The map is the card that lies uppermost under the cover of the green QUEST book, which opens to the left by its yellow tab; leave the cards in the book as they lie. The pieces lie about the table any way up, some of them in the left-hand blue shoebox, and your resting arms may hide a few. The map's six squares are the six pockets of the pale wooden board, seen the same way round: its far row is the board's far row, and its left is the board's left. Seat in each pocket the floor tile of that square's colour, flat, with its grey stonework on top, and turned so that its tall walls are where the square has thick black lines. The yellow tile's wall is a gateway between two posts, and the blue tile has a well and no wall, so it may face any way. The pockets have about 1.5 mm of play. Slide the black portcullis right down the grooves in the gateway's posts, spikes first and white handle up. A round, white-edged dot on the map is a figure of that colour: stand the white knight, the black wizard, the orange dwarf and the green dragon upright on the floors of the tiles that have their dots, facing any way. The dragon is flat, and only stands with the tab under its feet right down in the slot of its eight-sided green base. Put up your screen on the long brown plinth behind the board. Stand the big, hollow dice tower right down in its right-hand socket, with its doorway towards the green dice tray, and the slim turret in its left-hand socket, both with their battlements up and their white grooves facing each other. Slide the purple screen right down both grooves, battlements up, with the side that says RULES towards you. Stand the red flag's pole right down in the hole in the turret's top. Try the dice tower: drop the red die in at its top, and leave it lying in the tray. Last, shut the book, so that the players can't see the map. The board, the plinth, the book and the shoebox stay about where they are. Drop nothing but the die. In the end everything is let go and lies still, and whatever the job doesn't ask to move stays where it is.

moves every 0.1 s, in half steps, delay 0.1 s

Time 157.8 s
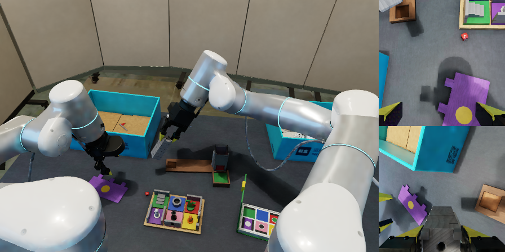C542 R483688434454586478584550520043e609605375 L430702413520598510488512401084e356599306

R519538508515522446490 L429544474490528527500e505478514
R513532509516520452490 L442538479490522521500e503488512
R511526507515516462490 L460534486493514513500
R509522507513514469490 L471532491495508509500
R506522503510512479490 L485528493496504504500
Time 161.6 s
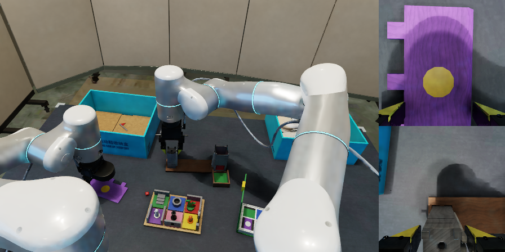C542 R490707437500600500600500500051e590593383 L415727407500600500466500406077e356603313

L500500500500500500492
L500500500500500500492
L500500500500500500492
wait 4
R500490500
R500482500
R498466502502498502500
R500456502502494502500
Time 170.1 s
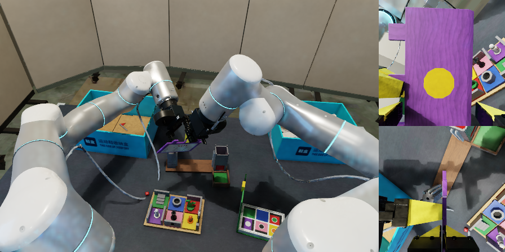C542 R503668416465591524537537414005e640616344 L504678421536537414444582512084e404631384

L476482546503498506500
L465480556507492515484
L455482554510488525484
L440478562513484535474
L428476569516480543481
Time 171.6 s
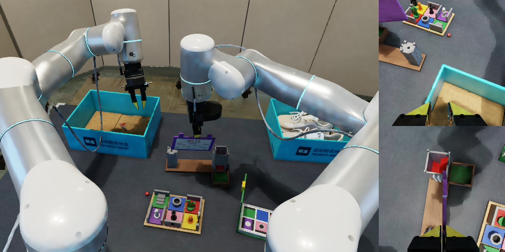C542 R513673429511599506512505401005e618593366 L453672472516592463404505471021e398595380

R512518543494520478496 L436528546520470520500
R509520533497514484496 L438544544518472518500
R506520520499508492496 L443564537515474515500
R501520510 L445576535515476515500
R500512504 L448592529513478513500
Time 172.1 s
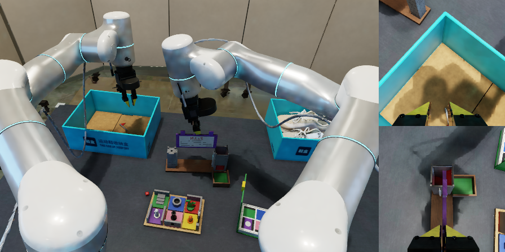C542 R515678437526596500500500400005e605589375 L439681486508598484416498447021e393596377

R502506502 L452604529513478511500
L454606526513480509500
L458602524511482509500
L467584517509486507500
L475570510505490506500
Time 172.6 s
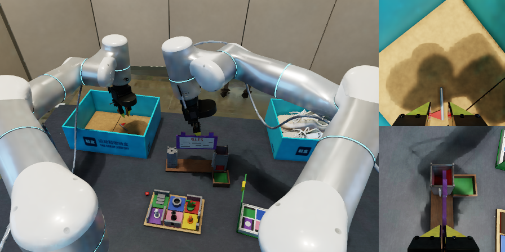C542 R515679437527596500500500400005e605589375 L428704494502600498427500432021e391606377

L486548503502494502500
L492532501
L496516500
L496506500
hold
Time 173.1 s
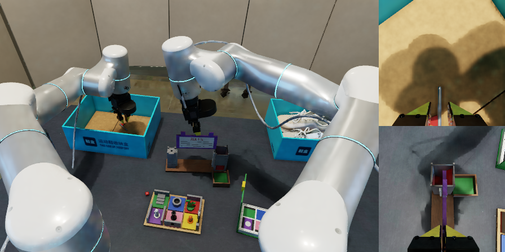C542 R515679437526596500500500400005e605589375 L426713495501600500429500429021e391611378

hold
R498506500
R498514500
R500524500500498500496
R500530500
R502524498
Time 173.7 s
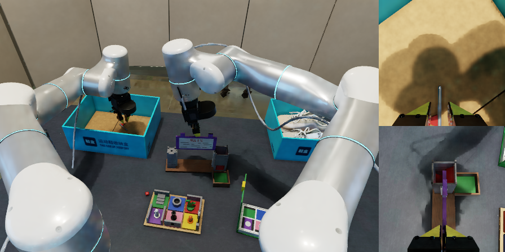C542 R515682438526597500500500400005e605590375 L426713495501600500429500429021e391611378

R500518496
R500508498
R500504498
hold
hold
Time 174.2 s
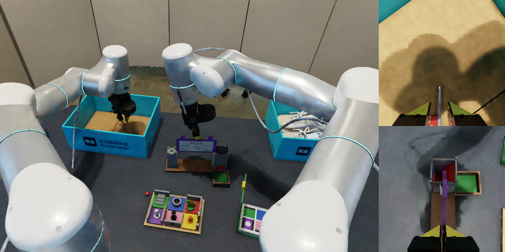C542 R515685437526596500500500400005e604590375 L426713495500600500429500429021e391611378

R500506500
R500510500
R500520500
R500528500
R502534498
R502534498
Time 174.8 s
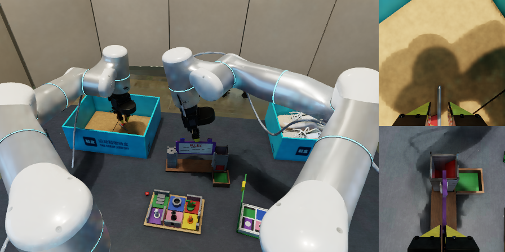C542 R515689438526597500500500400005e604591376 L426713495500600500429500429021e391611378

R502534500
R502534500
R504534500
R502534498
R502536498
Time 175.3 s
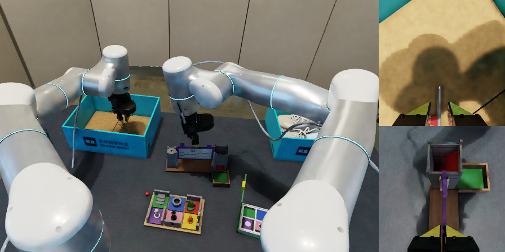C542 R515697438526597500501500400005e603593377 L426713495500600500429500429021e391611378

R502536500
R504534500
R502530500
R502522500
R502516500
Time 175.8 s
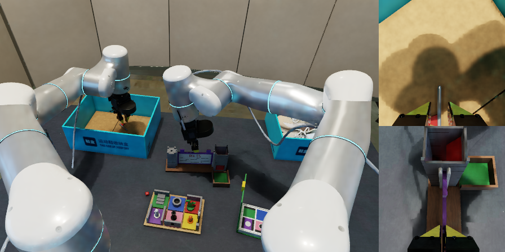C542 R515705437526597500501500400005e601594378 L426713495500600500429500429021e391611378

R502508500
hold
hold
hold
R500500500500500500514 L500506500
R500500500500500500509 L500514500
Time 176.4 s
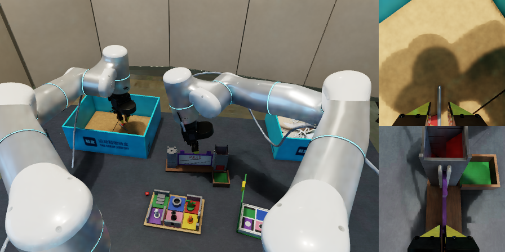C542 R515706437526596500500500400006e601595378 L426713495500600500429500429021e391611378

R500500500500500500506 L500530500
L502542500
L500544498
L500540498
L500530500
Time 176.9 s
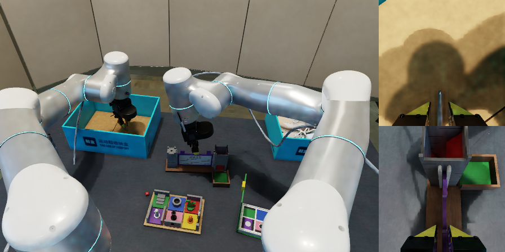C542 R515706437526596500500500400014e601595378 L426721495500600500429501429021e392615378

L500520500
L500510500500500500479
L500504500500500500479
L500498498500500500492
L500496498500500500495
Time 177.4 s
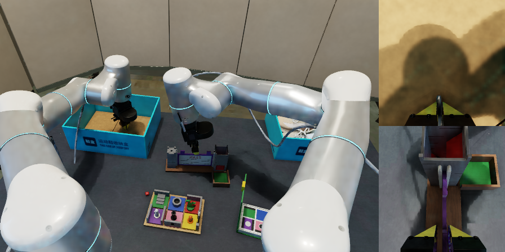C542 R515706437526596500500500400014e601595378 L426724495500600500430500429005e393618379

L500498498500500500495
L500498498500500500495
hold
hold
hold
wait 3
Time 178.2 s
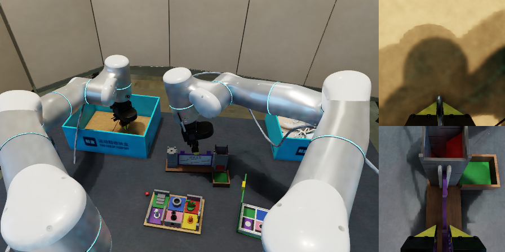C542 R515706437526596500500500400014e601595378 L426724495500600500429500429005e393617379

hold
R498492500 L500492500
R498484500 L500484500
R492468501500502502500 L502466498
R490454499498502504500 L506450495500502498495
R480454500493508511507 L515428487504510496495
R472460501490516517507 L522416476508516495495
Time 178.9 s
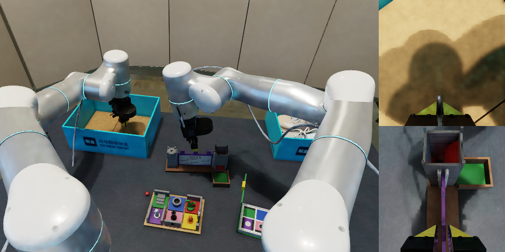C542 R513700437524597498499498400015e602595378 L426716494500600500429500430005e390612377

R466462505482524522500 L529402465509520493495
R462458506474528527500 L534394461509522493495
R455452510467536529500 L538398460511522493495
R449450509461540532500 L538408458513524493495
R445448513457540530500 L542424450514528495495
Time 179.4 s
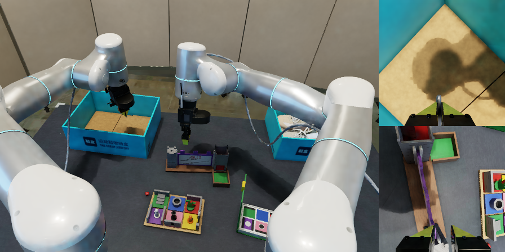C542 R501688435498596473478473406020e602600379 L432693486505600508418509444005e380601365

R447450513454540528500 L541434446514528495495
R453456512458534522500 L547452439516530495495
R461464510459528518500 L548462435518532494495
R467474509467522513500 L551480427520536496495
R477482508475518508500 L555490423522538496495
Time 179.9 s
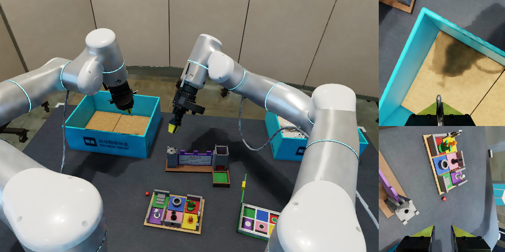C542 R487674436465576445464435433020e597607382 L441679474513597521407519469005e369598350

R486488505482510506500 L564500408524544498495
R492494503488506503500 L569504397528546497495
R496498500494502501500 L574508389530548499495
L576512386530548501495
L576516388530544503495
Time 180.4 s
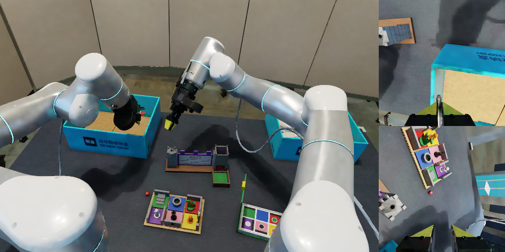C542 R484672437458567439462426444020e594609384 L456678453524589539403521514005e360606332

L574518391533542505495
L565522402529538505495
L558524410525532506495
L546522431520524504495
L539520442516520504495e495528472
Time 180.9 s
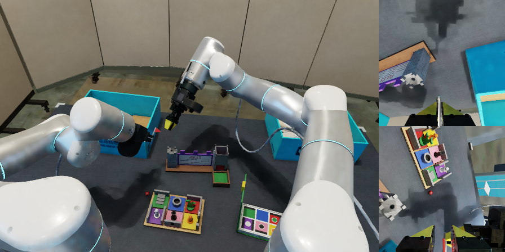C542 R484672437459567439462426444020e594609384 L471681432534577553413505549005e356615318

L525514464510512503495
L518508474504508500495
L509504489
L503506494
L502502498
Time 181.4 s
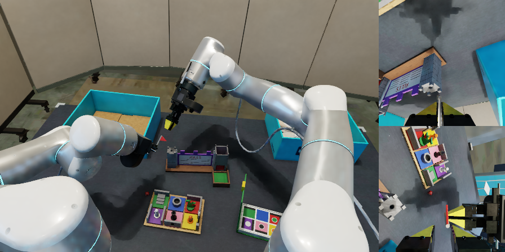C542 R484672437459567439462426444020e594609384 L475683426538574555417500556005e355618314

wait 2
R496502496
R491502491
R484512479
R479520470
R483526465
R485526467
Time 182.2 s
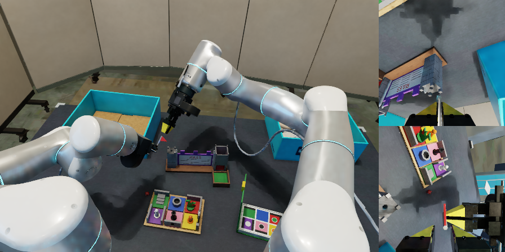C542 R481675433458567439462426444020e595610384 L475683425538574555418500557005e355618314

R488520477
R493514485
R495504492500502500480
R498500496500502500480
R500498498500500500492
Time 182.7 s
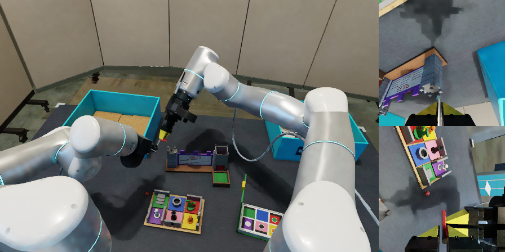C542 R478678429458567439462426445007e596610383 L475683425538574555418500557005e355618314

R500500498500500500495
R500500500500500500495
R500498500500500500495
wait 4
L498500500500500500514
L498500500500500500510
L496494496500500500506
L495488490
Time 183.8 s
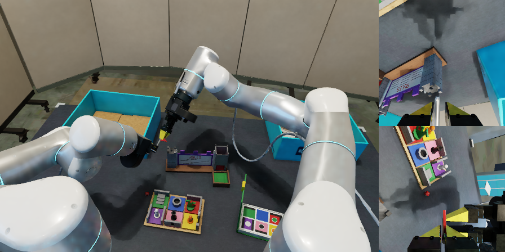C542 R478678429458567439462426445005e596610383 L475683425538574555418500557015e355618313

L488480479500500502500
L485472473500502504500
L487490471495508513500
L491510471492512517500
L493532469488518525514
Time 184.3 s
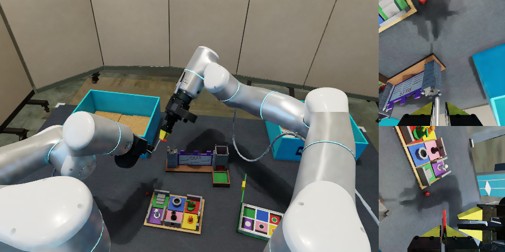C542 R478678429458567439462426445005e596610383 L472681420535578552419497559015e355610310

L494548462483524532514
L496564454475532538508
L493574448470538541500
R502502502506500497496 L489578447468540539500
R504502504510498495496 L489578449467540537500
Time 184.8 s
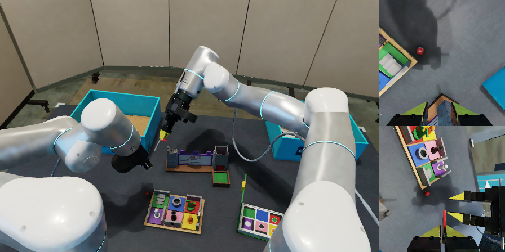C542 R479678429459568439461427444005e596610383 L469695409519594527441489580028e359595322

R508502503517496490496 L490568457471536531500
R511502507527498485496 L495556466474530523500
R513498511538496478496 L494548476481520516500
R517496510546492474496 L497542484487514511500
R515490509552490473496 L497534490493508507500
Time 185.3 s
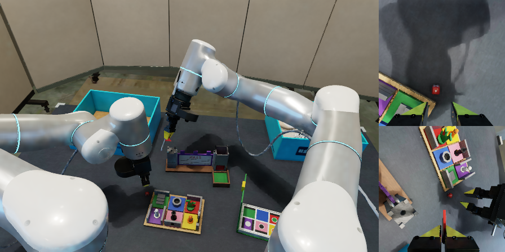C542 R483681433472586458452449428005e600606381 L466710400502600502465498594028e366589339

R515490509554488471496 L500526498
R512494503546488474496 L500516498
R506498499538490476496 L502506498
R506510497525494484496
R504516498517494490496
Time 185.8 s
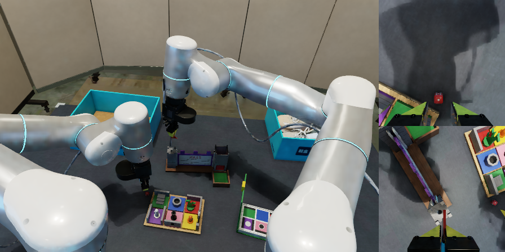C542 R488682437496600495450494414005e602598379 L466714399499600500467500594028e367590342

R504522500509498493496
R502522496
R502516498
R502510498
R502504500
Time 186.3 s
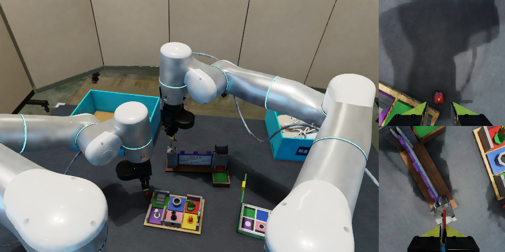C542 R488685437500600501451501413005e602597379 L466714399499600500467500595028e367590343

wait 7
R500506500
R500510500
R500518498
R500520500
R502518500
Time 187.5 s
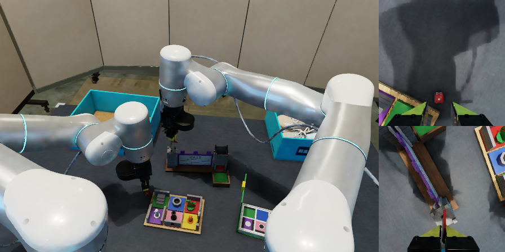C542 R489688437500600501451501413005e601597379 L466714399499600500467500595028e367590343

R500512500
R500504500
hold
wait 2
R498504500
R498510500
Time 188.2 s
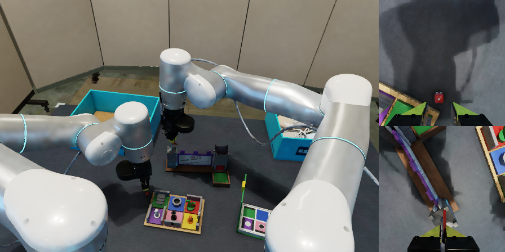C542 R489690437500600501451501413005e601598379 L466714399499600500467500595028e367590343

R500516500
R500518500
R500516500
R500514500
R500508500
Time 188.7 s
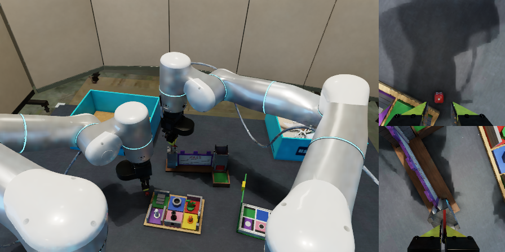C542 R489694437500600501451501413005e600598380 L466714399499600500467500595028e367590343

hold
hold
hold
R500500500498500500514 L500506500
R500500500498500500509 L500514500
R500500500500500500505 L500530500
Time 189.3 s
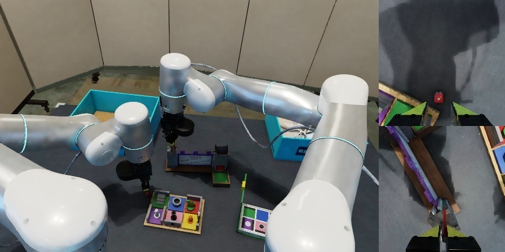C542 R489694437500600500451500413010e600598380 L466715399499600500468499595028e367591343

L498544500
L498546500
L498542498
L498530498
L498522498
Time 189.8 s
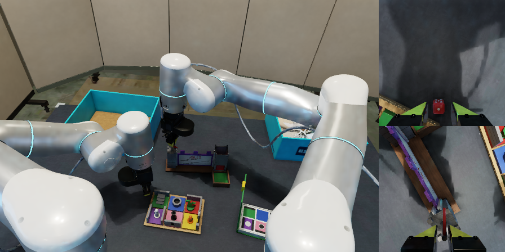C542 R489694437500600500451500413014e600598380 L466724399500600501468499595028e368596347

L498510500500498500480
L498504500500498500480
L498502500500500500489
L498502500500500500495
L498502500498500500495
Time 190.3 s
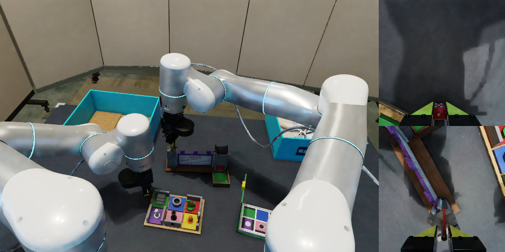C542 R489694437500600500451500413014e600598380 L466725399500600501467499594013e368597347

hold
L498502500500500500504
L498502500500500500490
hold
L498500498500500500504
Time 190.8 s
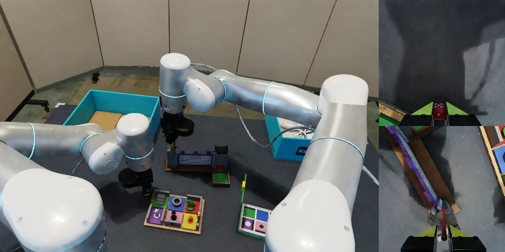C542 R489694437500600500451500413014e600598380 L466725399500600500467500594013e368598347

hold
R500492500 L498502498500500500490
R500484500
R502468498500502500500 L498500498500500500504
R502458498500504500500
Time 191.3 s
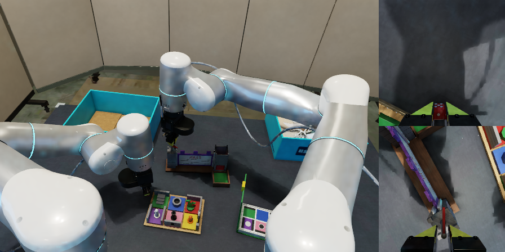C542 R489692437501600500451500413014e601598379 L466725399500600501467499594013e368598347

R507462493500514500500 L498502498498500500490
R513470487500522500500
R526478473500532498516 L498500498500500500504
R533482467500540498516
R540480456500548496522 L498502498500500500490
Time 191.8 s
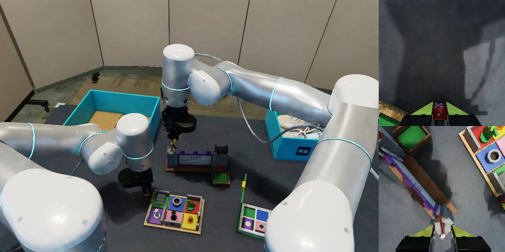C542 R493685434501600500433500426024e606596376 L466725399500600500467500594013e368598347

R547478449499558494514
R549474445502562496507 L500500498500500500504
R551474445504564496500 L500500498
R553474443503564494500 L500492500500500500490
R551476441501562494500 L500484500
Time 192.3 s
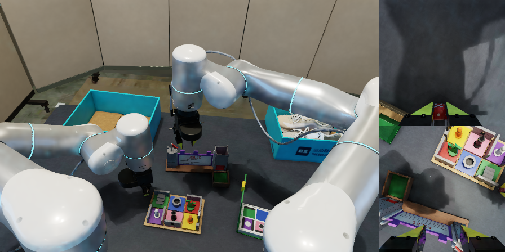C542 R505679422504600499403504477041e616591367 L466725399500600500467500594013e368597347

R551476441503564494500 L504462502500500500504
R553476443503564494500 L511442507
R551476441503564494500 L528418517502502500490
R551478443503564494500 L540404522
R553478443505564493500 L553394531504504498504
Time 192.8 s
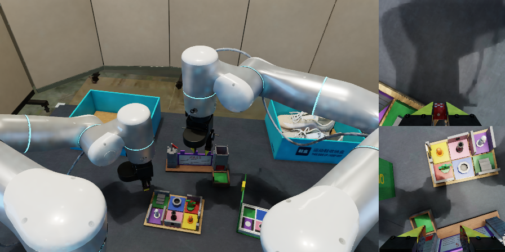C542 R518674408509600497409509540041e625584355 L468714400499600498467501594013e368591345

R553478445505564493500e535480443 L555394531
R553476443505564493500e533480441 L559404535504504498490
R551476443507564493500 L564416536
R553476445507564493500 L574432539504504500504
R555478445507566493500 L580442543
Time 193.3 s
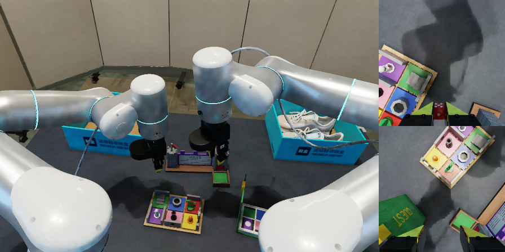C542 R532668395512599496451509587041e633577340 L480693406499600499468501595013e374583351

R555478447507564493500 L593458548502504498490
R553478447507562491500 L599468553
R546480452507554493500 L612480560502504500504
R540482458507548493500 L622488563502506500500
R533486467506538495500 L633494564502506498490e601530597
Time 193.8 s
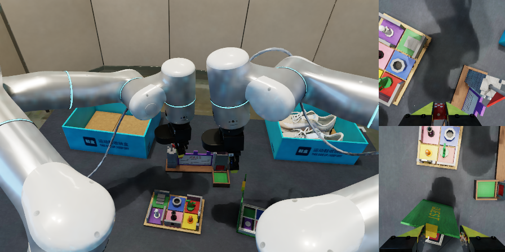C542 R544663383515599496507503600041e637570324 L502686417499600499470500595013e390582369

R526490473504528496500 L633498568e607534588
R520506480502518498500 L631500566502504498504
R515520487500510498500 L624504563
R509524491 L603512551500504498490
R506522495 L586516542
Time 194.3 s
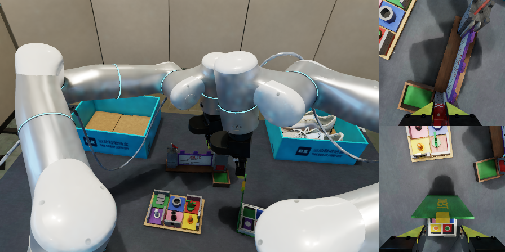C542 R550663378517598495527500596041e638568316 L531688432499600500473500596013e414588387

R502512498 L559520531500500498504
R500506496 L544520522
L523520510500502500490
L510520503
L506512499500500500504
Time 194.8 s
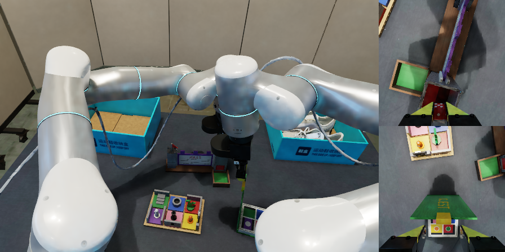C542 R550665378517598495527501596041e639569316 L542693438500600500474500597013e425592393

L504504500
L506498499500500498490
L506498499
L506498497500500500504
L504498498
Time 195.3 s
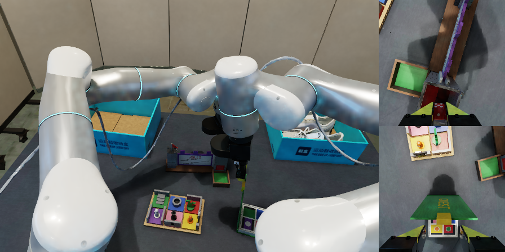C542 R550666378517598495527501596041e639569316 L542694438500600500474500597013e426592393

L504498500500500500490
hold
L502498500500500500504
hold
L500500500500500500490
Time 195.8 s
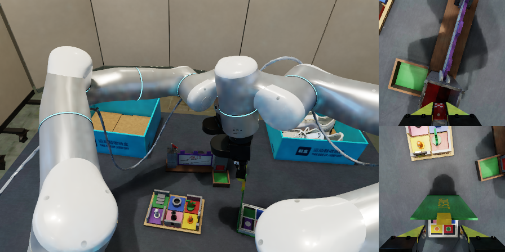C542 R550666378517598495527501596041e639569316 L542694438500600500474500597013e426592393

hold
L500500500500500500504
L500508500
L500514502500502500490
L498518500
